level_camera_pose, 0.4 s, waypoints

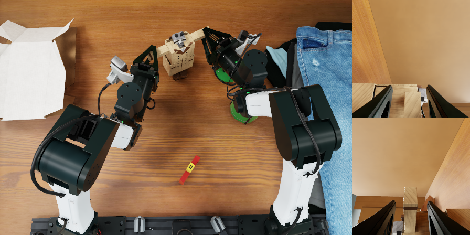R 101 715 489, -61 1 79, 0 100 -1, 38. L -46 717 428, 26 0 96, 0 -100 0, 39. Camera 866, 2 95 32, 100 -2 0
R525679372439501579500600499038 L489679357526500596500400500039

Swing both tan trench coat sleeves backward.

R525679372439500579501600500027 L489679357526500596500400500028
